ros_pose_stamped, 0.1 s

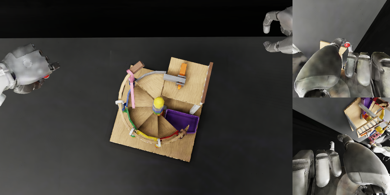R 583 -268 250, 2 26 -97, -100 6 0, 24, tips -48 -78 195, -44 -109 195, -26 -77 96, -8 -80 90, 10 -86 79. L 490 308 185, 17 6 -98, 82 -56 10, 17, tips -45 82 191, -44 108 192, -25 79 99, -6 81 93, 14 87 84. Camera 260 33 1030, 20 0 -98, 2 -100 0
right_pose: {position: {x: 0.5833, y: -0.2685, z: 0.2503}, orientation: {x: -0.679, y: 0.722, z: 0.089, w: 0.097}}
right_gripper: {position: 0.0239}
right_thumb: {thumb_x: -0.0482, thumb_y: -0.0778, thumb_z: 0.1951}
right_index: {index_x: -0.0444, index_y: -0.1086, index_z: 0.1949}
right_middle: {middle_x: -0.0264, middle_y: -0.0771, middle_z: 0.0957}
right_ring: {ring_x: -0.0082, ring_y: -0.0800, ring_z: 0.0903}
right_little: {little_x: 0.0100, little_y: -0.0862, little_z: 0.0792}
left_pose: {position: {x: 0.4897, y: 0.3080, z: 0.1853}, orientation: {x: 0.879, y: 0.468, z: 0.089, w: 0.012}}
left_gripper: {position: 0.0168}
left_thumb: {thumb_x: -0.0448, thumb_y: 0.0824, thumb_z: 0.1912}
left_index: {index_x: -0.0436, index_y: 0.1076, index_z: 0.1919}
left_middle: {middle_x: -0.0248, middle_y: 0.0795, middle_z: 0.0985}
left_ring: {ring_x: -0.0056, ring_y: 0.0811, ring_z: 0.0931}
left_little: {little_x: 0.0138, little_y: 0.0868, little_z: 0.0836}

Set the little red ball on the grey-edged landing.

right_pose: {position: {x: 0.5833, y: -0.2685, z: 0.2503}, orientation: {x: -0.679, y: 0.722, z: 0.090, w: 0.096}}
right_gripper: {position: 0.0255}
right_thumb: {thumb_x: -0.0482, thumb_y: -0.0781, thumb_z: 0.1951}
right_ring: {ring_x: -0.0083, ring_y: -0.0801, ring_z: 0.0902}
right_little: {little_x: 0.0099, little_y: -0.0863, little_z: 0.0790}
left_pose: {position: {x: 0.4816, y: 0.1880, z: 0.2572}, orientation: {x: 0.925, y: 0.362, z: 0.107, w: 0.042}}
left_gripper: {position: 0.0000}
left_middle: {middle_x: -0.0248, middle_y: 0.0794, middle_z: 0.0986}
